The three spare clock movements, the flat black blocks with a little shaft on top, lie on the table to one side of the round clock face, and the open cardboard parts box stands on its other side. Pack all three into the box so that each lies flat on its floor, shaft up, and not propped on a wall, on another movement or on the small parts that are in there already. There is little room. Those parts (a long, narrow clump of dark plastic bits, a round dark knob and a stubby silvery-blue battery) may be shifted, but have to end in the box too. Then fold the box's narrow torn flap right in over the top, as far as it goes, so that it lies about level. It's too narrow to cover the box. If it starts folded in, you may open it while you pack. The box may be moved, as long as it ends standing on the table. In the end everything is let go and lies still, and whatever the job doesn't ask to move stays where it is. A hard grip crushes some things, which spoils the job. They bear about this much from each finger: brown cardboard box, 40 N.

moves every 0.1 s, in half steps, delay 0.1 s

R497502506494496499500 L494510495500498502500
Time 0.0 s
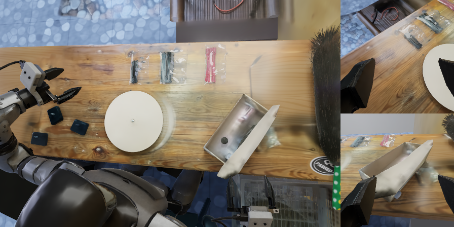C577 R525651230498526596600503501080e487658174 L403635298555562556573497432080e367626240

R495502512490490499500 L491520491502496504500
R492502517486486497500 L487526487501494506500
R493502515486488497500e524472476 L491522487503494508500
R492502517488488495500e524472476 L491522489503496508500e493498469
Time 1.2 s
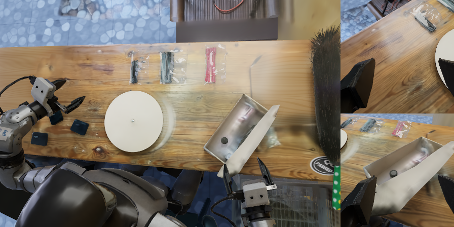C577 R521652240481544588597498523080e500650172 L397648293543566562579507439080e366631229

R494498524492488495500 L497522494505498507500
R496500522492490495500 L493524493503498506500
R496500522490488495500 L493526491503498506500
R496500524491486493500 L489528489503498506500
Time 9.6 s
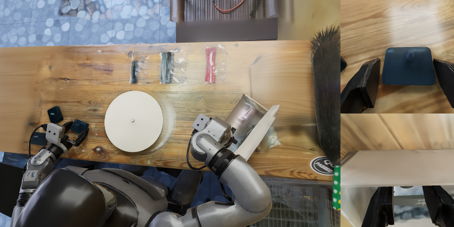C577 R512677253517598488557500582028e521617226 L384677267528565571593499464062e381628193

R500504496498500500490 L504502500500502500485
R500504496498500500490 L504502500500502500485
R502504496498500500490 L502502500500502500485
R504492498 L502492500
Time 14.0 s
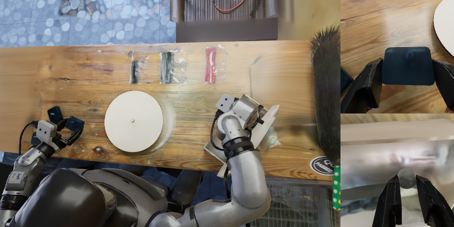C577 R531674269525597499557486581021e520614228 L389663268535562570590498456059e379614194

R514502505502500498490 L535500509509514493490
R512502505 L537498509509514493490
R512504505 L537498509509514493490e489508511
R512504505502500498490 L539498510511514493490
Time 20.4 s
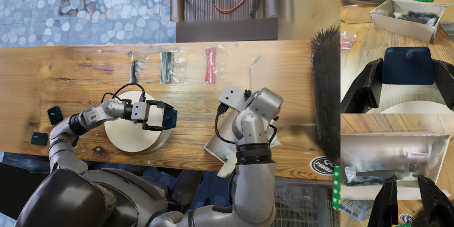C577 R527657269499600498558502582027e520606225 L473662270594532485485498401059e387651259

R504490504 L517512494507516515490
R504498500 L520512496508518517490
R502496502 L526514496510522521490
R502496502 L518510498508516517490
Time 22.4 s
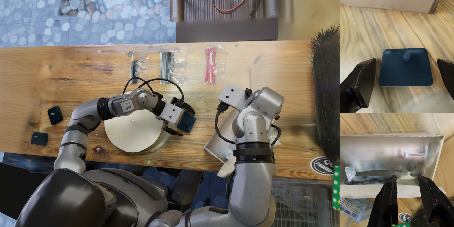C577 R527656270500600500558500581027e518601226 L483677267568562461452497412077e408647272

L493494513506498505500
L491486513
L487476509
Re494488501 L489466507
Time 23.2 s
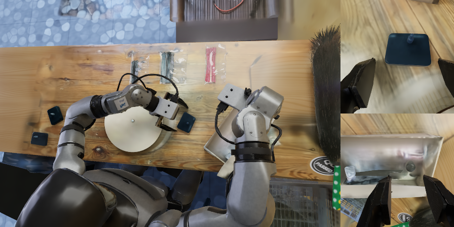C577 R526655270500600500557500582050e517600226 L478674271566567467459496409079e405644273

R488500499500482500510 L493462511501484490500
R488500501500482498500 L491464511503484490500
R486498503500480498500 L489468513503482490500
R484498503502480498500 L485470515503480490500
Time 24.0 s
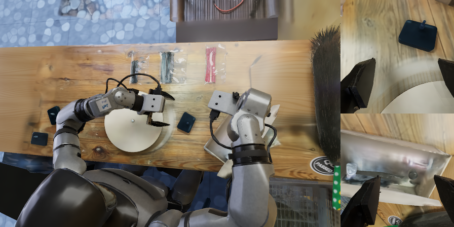C577 R522657269499600499539501592069e518600225 L470671277573567486485496401079e396644270

R484496503502480500500 L485472515503482490500
R484498503502482500500 L486472517503482490500
R484496503502482498500 L484474517505480490500
R484496503502480498500 L482474518505478492500
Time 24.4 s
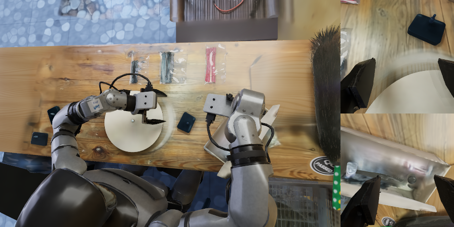C577 R519657269499600499529501596069e518599224 L465670280574567496498496400079e392645267

R484496503502480500500 L482474516505480492500
R484498503502480500500 L482474516505480492500
R484498503502482500500 L480478516505480490500
R484498503502482500500 L478478516503480490500
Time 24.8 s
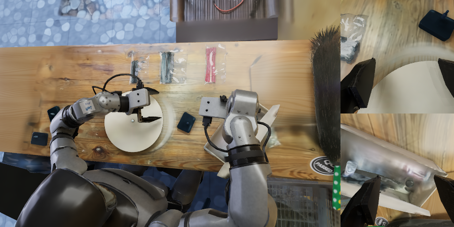C577 R517657269500600499518501598069e518599224 L460669282574567507513496401079e389646264

R484496503502482500500e494486501 L478476518505480490500
R488496503502486500500e494486501 L491476513505486492500
R488500497500488502500 L489478513505486492500
R484506495498486502500 L485480513505484492500
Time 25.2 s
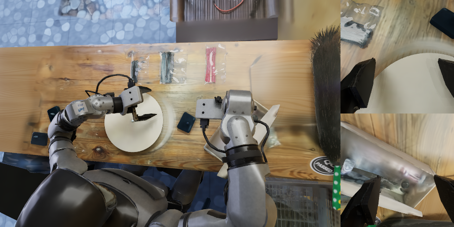C577 R515656270501600501509499600069e517598224 L455668285573567516525496403079e386647261

R482502498500482502500 L481480514505482492500e477490484
R484500499500482500500 L478478516505480492500e475486486
R488500501500486500500 L491478509503488490500
R486500501500486500500 L493476509503486490500
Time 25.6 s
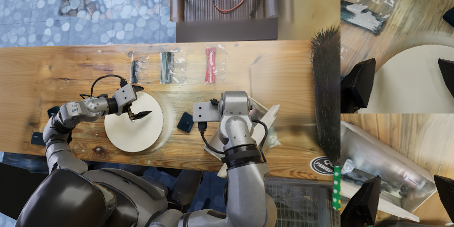C577 R512657269499600500501500600069e517598224 L450669287569567525536497407079e383647258

R486498501500486500500 L487478513505484490500
R484498501502484500500 L479482512503480492500
R482498502502482500500 L477482514503480492500e478488480
R484498503502484502500 L485480513505486492500e481486486
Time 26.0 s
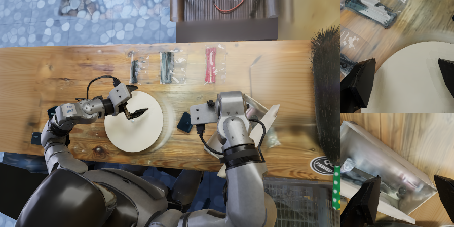C577 R511657269500600499493501600069e517598225 L445668288567567533547497412079e381647255

R486498503502486500500 L487478511505486490500
R484498503500484500500 L487478513505484490500
R482500500500484500500 L479480512505480492500
R482498500500482502500 L479480512505480492500
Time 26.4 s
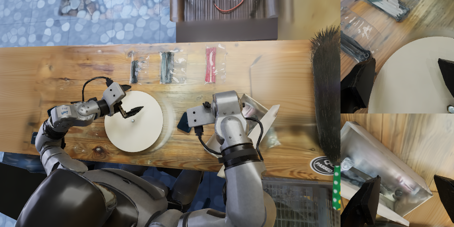C577 R509657269500600500485500599069e517597225 L440668290563567540556497417079e378646252

R484498501502484502500 L483480510505484490500
R484498501502484502500 L483478510505484490500
R484500501500486500500 L481480512505482490500
R484500501500484500500 L477480512505480492500
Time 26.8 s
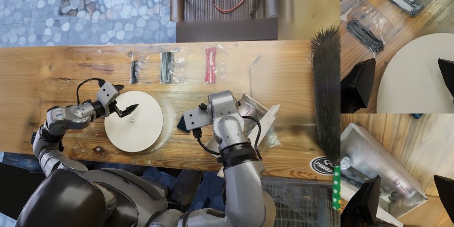C577 R507657269499600500476500597069e517597225 L435668291558567547564497424079e376646248

R482500500500484500500 L477482512505480492500
R484498501502484502500 L479482510505482492500
R484498501502484502500 L479482510505484492500
R484498501500484502500 L477482510505482492500
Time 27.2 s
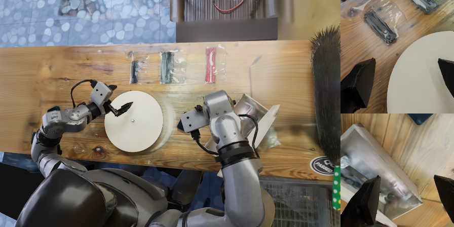C577 R505657269500600500468500595069e516597226 L429667292552567553573498432079e374646244

R484500501500484502500 L475484510505482492500
R482500500500484502500 L475484510505480492500
R484500501500486502500 L475484510505480492500
R484500499500486500500 L475484508505482492500
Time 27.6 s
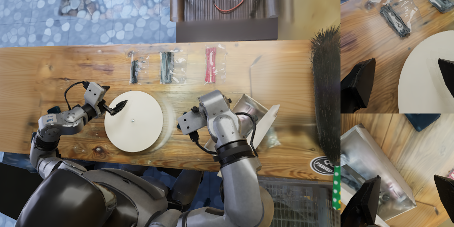C577 R503657270499600500460500592069e516597226 L424667293546567559580498440079e373647240

R484500499500486502500 L473484506505482492500
R484500499500484502500 L471484505505482494500
R482500498500484502500 L473484506505482494500
R484502499500486502500 L473486506505482494500
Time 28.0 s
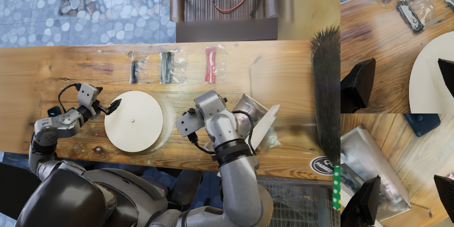C577 R501657269499600500453500588069e516597227 L418667293539566564586498450079e372647236

R486502499500490502500 L481486506505486494500e492490479
R486502499500488502500 L482486504505486494500e492490479
R486502497500488502500 L480486504507486495500
R484502497500486502500 L474486504507484493500
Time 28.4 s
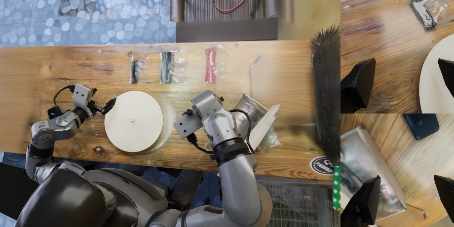C577 R499657270500600500448500585069e515597227 L413667293533566567591498458079e371646233

R482502496498486502500 L470486503505482494500
R482502498498484502500 L468486503504482496500
R486502499500488502500 L476488502504486496500
R488500499500490502500 L476488502505484494500
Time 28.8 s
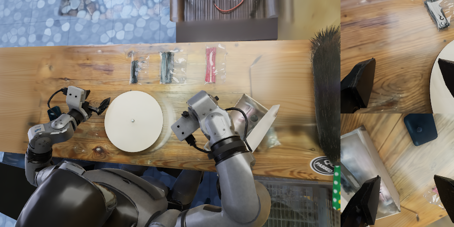C577 R497657269500600500441500580069e515597228 L407667293526566570594498467079e371646229

R488502497500490502500 L474490500504484496500e494488475
R486502497498486502500 L472490499504484496500e494486473
R484502497498486502500 L472486501506484497500
R484502497498486502500 L470484503507482495500
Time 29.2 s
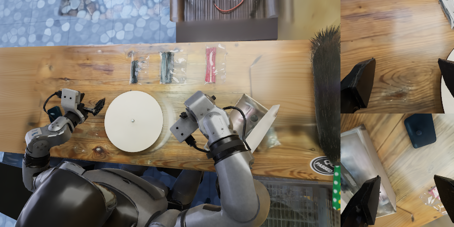C577 R496657269500600500436500576069e514597229 L402667291520566572597498476079e371645225

R486502499500490502500 L470486501506484497500
R486502499500488502500 L470488497504484496500
R486502499500488502500 L470490497504484496500
R484504497500488502500 L468490495504484496500
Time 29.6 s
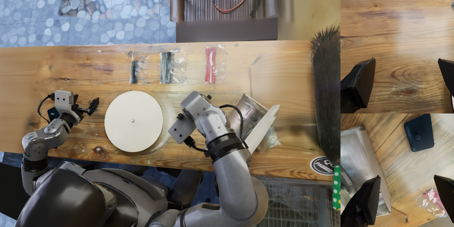C577 R494657269500600500430500572069e514598230 L396666291513565575599498485079e371645221

R484504497498488504500 L468490495504484496500
R484504495498488504500 L466490495504484498500e498484474
R484502497498488502500 L466490495504484498500e498484476
R490502499500492502500 L476488500506486497500
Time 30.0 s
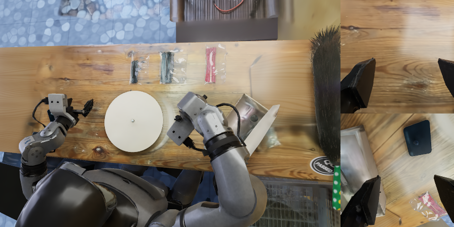C577 R492658269499600500426500567069e514598230 L390667289506566575600498494079e372644217

R488502497500492502500 L478486500506488497500
R488502499500490502500 L472488495504486498500
R486504497498488502500 L467490493504484498500
R482504496498488502500 L467490493504484498500
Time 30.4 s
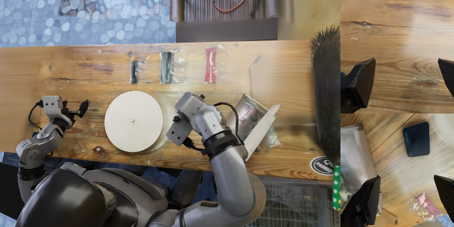C577 R491658269500600500422500563069e513598231 L386666287500565576600498501079e372643214

R486504497498490502500 L467490491504484498500
R486504497500490504500 L467490491504484498500
R486504497500490504500 L469490493504486498500
R486504497498492502500 L471490491504486498500
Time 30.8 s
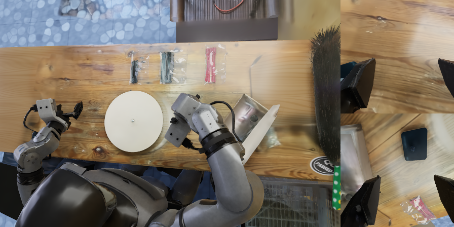C577 R489659269500600500418500558069e512598232 L380666285494565575599498510079e373643211

R484506497498492502500 L469490489504486500500
R484508497498490502500 L467490487504484500500e504482474
R486508497498490502500 L467490489504486500500e502482476
R484508497498490502500 L465488491506486499500
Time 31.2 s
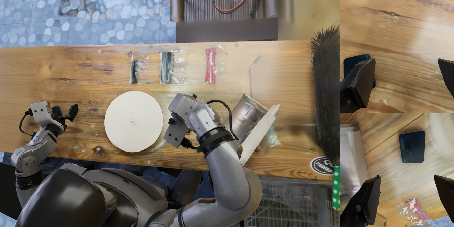C577 R487659269500600500416500554069e512598233 L375666282488566574598499517079e374642208

R486506497500492502500 L465488491506484499500
R488506497500494504500 L467488491504486500500
R486508495498494504500 L471488489504488500500
R484510495498494502500 L473490489504488500500
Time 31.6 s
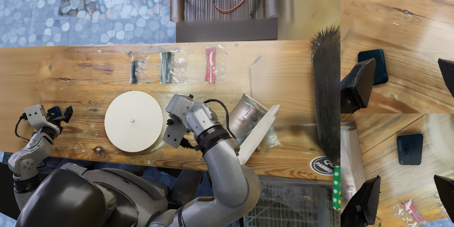C577 R486660269500600500413499550069e511599234 L370666280483566573597498525079e375641205

R484510495498494502500 L475490490504488500500
R486508495 L475490492504490502500
R488508495498496502500 L477490492504490502500
R488508495 L479490492504490502500
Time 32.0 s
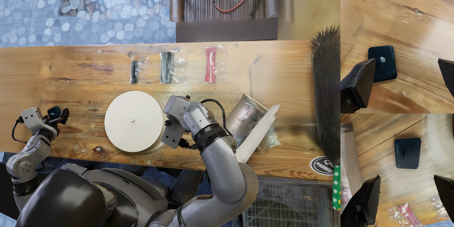C577 R484662269499600500412500547069e511599235 L367666278479566572595498530079e376641203

R488508495 L481490492504492500500
R490508495498496502500 L481490492504492500500
R490506495 L480488494504492502500
R490508495 L482490494504492502500
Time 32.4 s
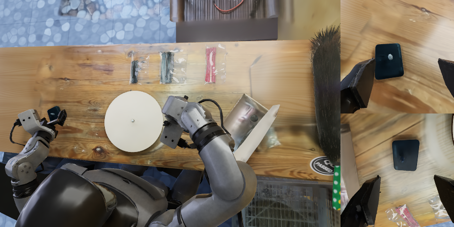C577 R483663269500600500411500546069e510600236 L365666276476566571594498533079e377641202

R490508495 L482490494504494502500
R490508495 L484492495504494500500
R490508495 L484490495504494502500
R491510493 L484492495504494502500
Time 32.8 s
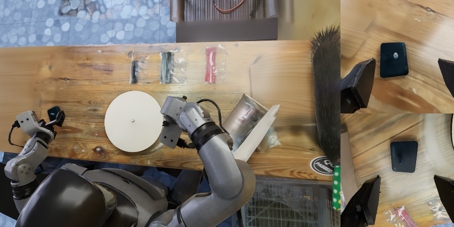C577 R482664269500600500411500545069e510600236 L363666275474566570593498536079e377641201

R493510493 L484492495504494502500
R493510493 L484492495504494502500
R493510493 L484490495504494502500
R493510493 L482490494504494502500
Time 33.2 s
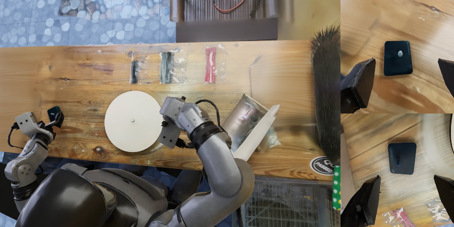C577 R481665269499600500411499545069e509601237 L362667274472566570593499538079e378641201

R493510493 L482490494504494502500
R495508493 L486490495504494502500
R497506494 L490490497
R497504492 L492490499
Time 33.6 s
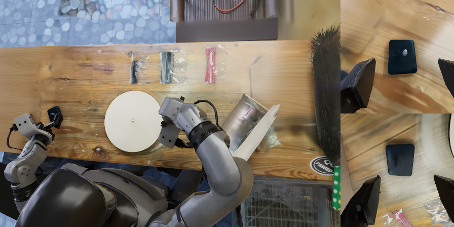C577 R480666269499600500411499545069e509601238 L360667273471566569592499540079e379641200

R497504492 L494488501
R499504492 L494488501
R499504494 L494488501
R498502496 L496490502
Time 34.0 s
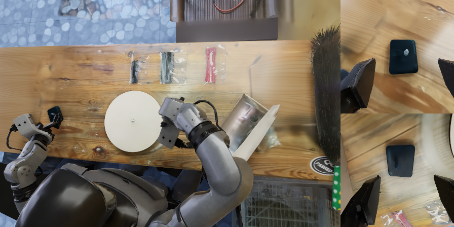C577 R480666269499600500411499545069e509601238 L360667273470566569591499540079e379641200

R498500496 L500494502
hold
hold
hold
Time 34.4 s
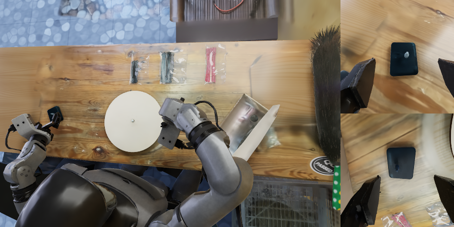C577 R480666268499600499411500545069e509601238 L360666273470565570591499541079e379641200

hold
R502510500 L496510504
R504522498 L493522509
R506530499 L491532513
R506524497 L495524508
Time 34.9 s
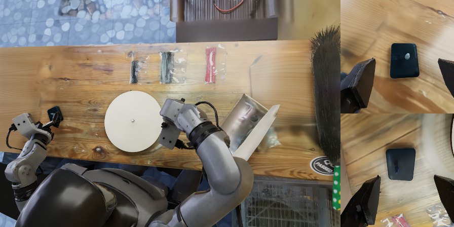C577 R480668268498600499411499545069e509602238 L359667274469564570591499541079e379642201

R504524498 L495524508
R504528496 L495528512
R506532497500502500500 L493532513
R506522499 L495524510
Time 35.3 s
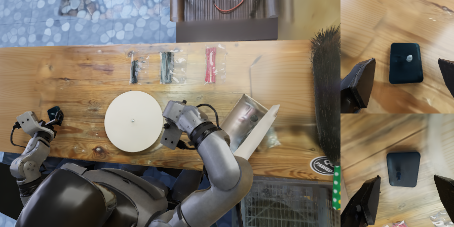C577 R481672268498600499411499545069e509604238 L358672276469565570591499541079e379645202

R504522498 L497522508
R502524498 L497524510
R502522498 L497520510
R502514500 L499514508
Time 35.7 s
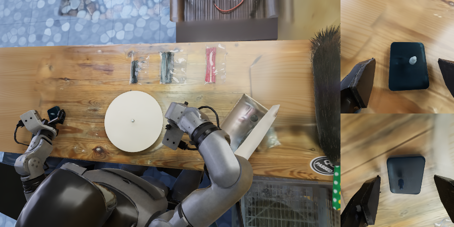C577 R481676267498600499411498546069e510606239 L357675278469565570591499541079e379647204

R504508500500500498461 L502508504500502500460
R502506500500500498461 L504504504500502500460
R502506500500500498475 L504502504500502500465
R502504500500500500486 L504502502500502500483
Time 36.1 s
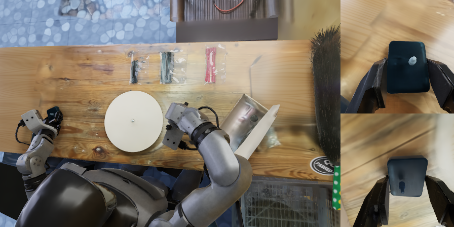C577 R481677268498600499411499546045e510606239 L357676278469565570591499541047e379647204

R502504500500500500486 L504502502500502498483
R502504500500500500486 L502502502500502500483
R502494500 L502494502
R502484500 L502484500
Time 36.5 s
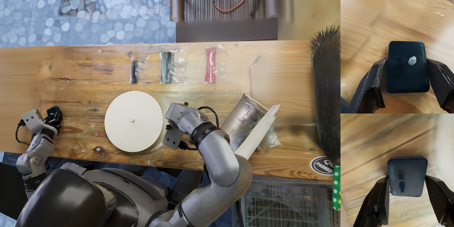C577 R481677268498600499411499546045e510606239 L357676278469565570591499541047e379647204

R502474500 L502478500
R500464500 L498474500
R496458500 L500474500
R494458499 L498476498
